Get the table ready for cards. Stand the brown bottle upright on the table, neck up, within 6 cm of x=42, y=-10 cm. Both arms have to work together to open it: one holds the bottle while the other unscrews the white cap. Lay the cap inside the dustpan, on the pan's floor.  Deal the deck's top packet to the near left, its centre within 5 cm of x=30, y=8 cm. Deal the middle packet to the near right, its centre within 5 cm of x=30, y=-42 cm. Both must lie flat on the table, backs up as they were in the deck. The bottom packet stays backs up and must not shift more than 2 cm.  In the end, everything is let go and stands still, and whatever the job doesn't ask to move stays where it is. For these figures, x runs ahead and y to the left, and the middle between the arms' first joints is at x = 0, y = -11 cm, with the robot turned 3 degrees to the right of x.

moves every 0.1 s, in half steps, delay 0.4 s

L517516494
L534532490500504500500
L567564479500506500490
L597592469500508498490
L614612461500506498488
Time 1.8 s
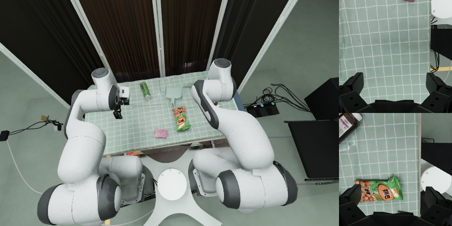C563 R557723375498600499505499400085e565639257 L432724366499600499507499400085e441639249

L619618456500506498494
L615618455502506500490
L613618455502506500493
L613618457500506498490
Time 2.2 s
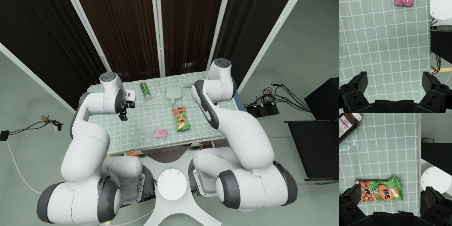C563 R557723375498600499505499400085e565639257 L440732364499600499503499400073e440639249

L615620459498506498494
L610624462498506498490
L609630468496506499493
L600640479496504499489
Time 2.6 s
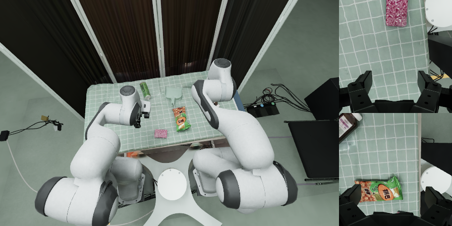C563 R557723375498600499505499400085e565639257 L458747359499600501497501400061e439638250

L592650488494502499493
L571640497492498499494
L554626501490496499500
L535588509490496499500
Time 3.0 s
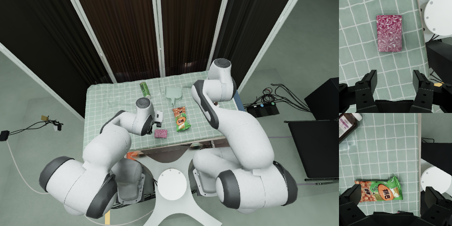C563 R557723375498600499505499400085e565639257 L473763354499600503492503400048e440634262

L523554511492496497500
L515528510494496497500
L507514507
L503508504
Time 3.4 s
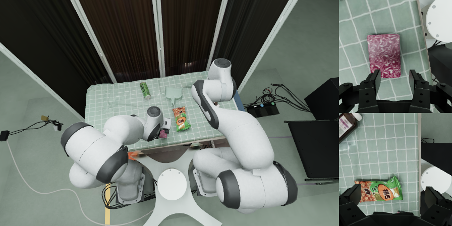C563 R557723375498600499505499400085e565639257 L483780353499600503490503401040e447631284

L502506502
L500508500
L502506500
L502506500
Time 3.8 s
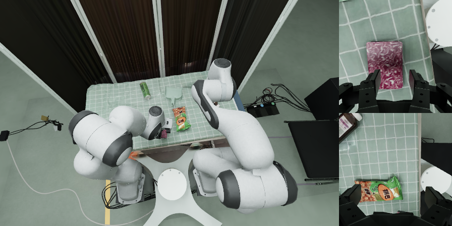C563 R557723375498600499505499400085e565639257 L485784354500600500491500400040e449632294

hold
hold
hold
hold
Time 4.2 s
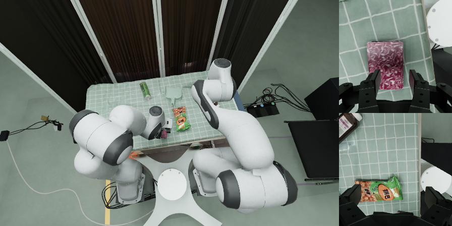C563 R557723375498600499505499400085e565639257 L485785354500600500492500400040e449632295

hold
hold
L499502504
L501506508
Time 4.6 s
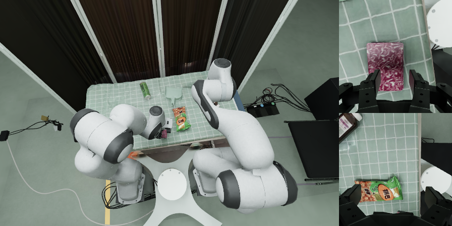C563 R557723375498600499505499400085e565639257 L485786354500600500492500400040e449633296

L501508508500498500500
L503512510
L504514513
L504514513498496500500
L506514513
L506516515
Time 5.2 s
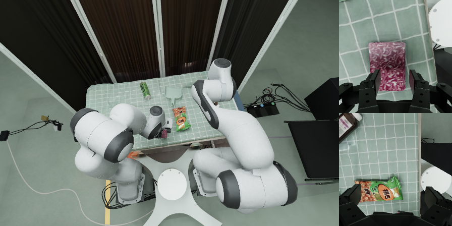C563 R557723375498600499505499400085e565639257 L485786355500600500492500400040e449633297

L504514513
L502516512
L500518512500496500500
L498518512
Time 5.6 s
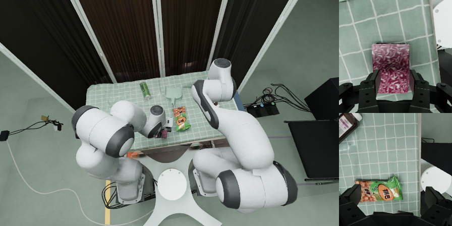C563 R557723375498600499505499400085e565639257 L486787357500600500493500400040e449633301

L499520510
L499522508
L499520506
L499520504
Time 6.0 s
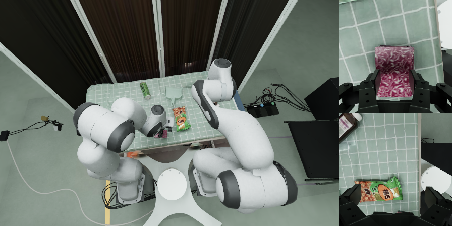C563 R557723375498600499505499400085e565639257 L487789358500600501494501400040e449634305

L502522502
L502518500
L502520500
L502520500
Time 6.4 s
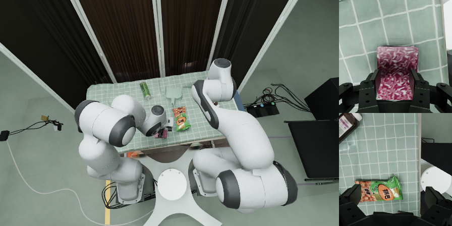C563 R557723375498600499505499400085e565639257 L486791359500600501495501400040e449636309

L500500500
L500500500500500500500
L500498500
L500496498
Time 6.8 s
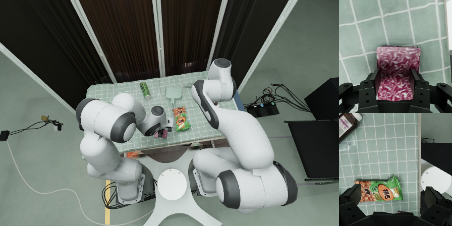C563 R557723375498600499505499400085e565639257 L486793359500600501495501400040e449637312

L500494498
L498492498
L498492498
L498492498500500500518
L498492498500502500518
L497492494498502500531
L495494489496502499522
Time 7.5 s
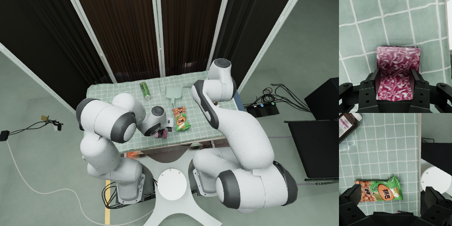C563 R557723375498600499505499400085e565639257 L486793359499600501495501400040e449637312

L491498491498502500513
L489502492498502502505
L487506492
L487508494
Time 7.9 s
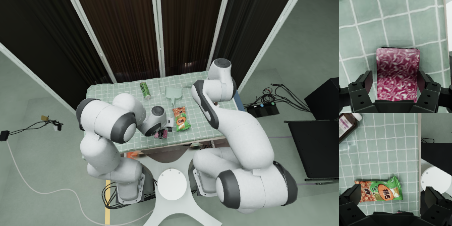C563 R557723375498600499505499400085e565639257 L487793359500600501496501400066e449636311

L487506494
L488506496
L488506496
L488506496
L488506496
L490506497
L494504497
hold
L504502499
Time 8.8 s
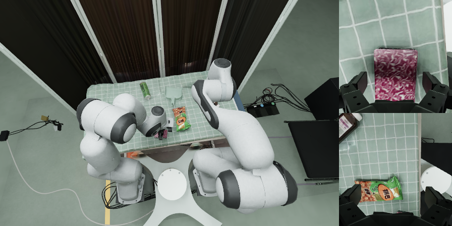C563 R557723375498600499505499400085e565639257 L487793358500600500496500400075e449636311

L504500499
L504500501
hold
hold
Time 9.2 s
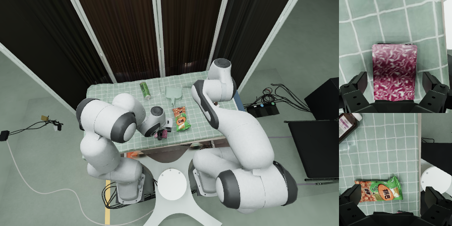C563 R557723375498600499505499400085e565639257 L485794358500600499495499400075e449637312

hold
L503502504
L507504505
L507504505
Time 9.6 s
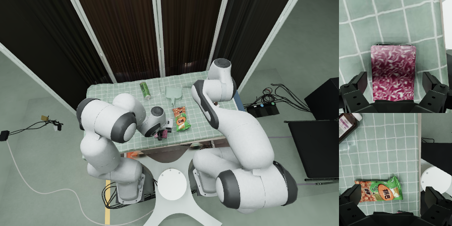C563 R557723375498600499505499400085e565639257 L485794358500600499494499400075e449637312

L507504505
L507504505
L505502505
L505502505
L505502505
L505500505
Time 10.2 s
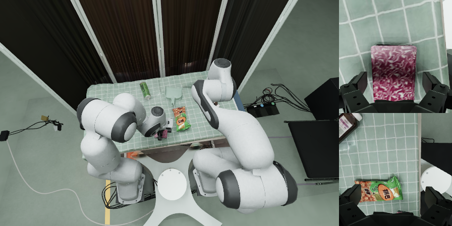C563 R557723375498600499505499400085e565639257 L486794358499600499494499400075e449637312

L504500503
hold
hold
hold
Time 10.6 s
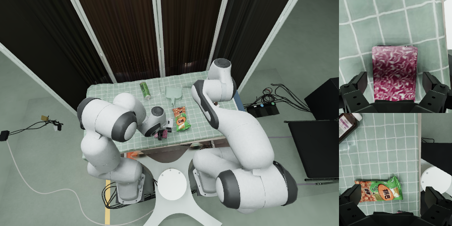C563 R557723375498600499505499400085e565639257 L486795358500600499494499400075e449637313

hold
L500500498500500500460
L500500498500500500460
L500500498500500500460
L500500498500502500460
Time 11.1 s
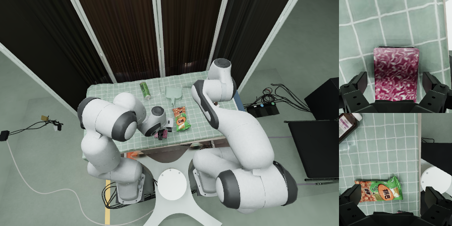C563 R557723375498600499505499400085e565639257 L486795359500600499495499400075e449637313

L500500498500500500460
L500500498500500500460
L500500498500500500460
hold
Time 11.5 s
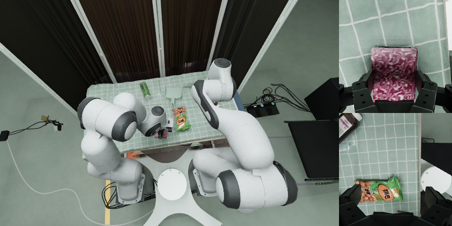C563 R557723375498600499505499400085e565639257 L486795359500600500495500400055e449637313

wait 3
L500488498
L500474498
L498452498
L492432501
L481438504
L475450505503504504490
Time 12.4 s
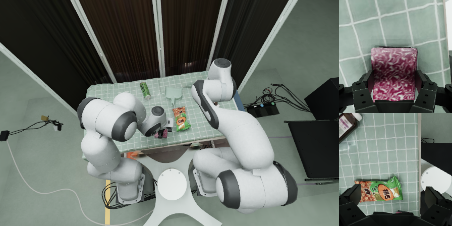C563 R557723375498600499505499400085e565639257 L487794358500600499495499400055e449637312

L474468500501504504490
L474482497
L476488497
L478490497
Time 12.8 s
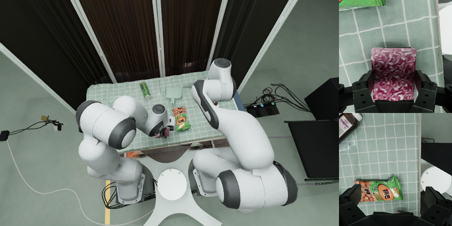C563 R557723375498600499505499400085e565639257 L490789359502600499496499400055e449635307

L482490498
L488490498
L496492499
L500496500
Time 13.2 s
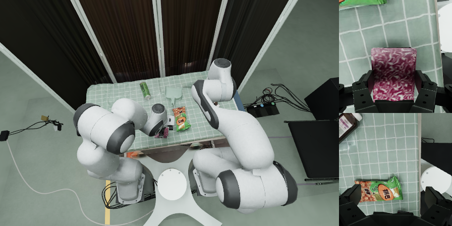C563 R557723375498600499505499400085e565639257 L488787359501600499496500400055e449634303

hold
hold
hold
hold
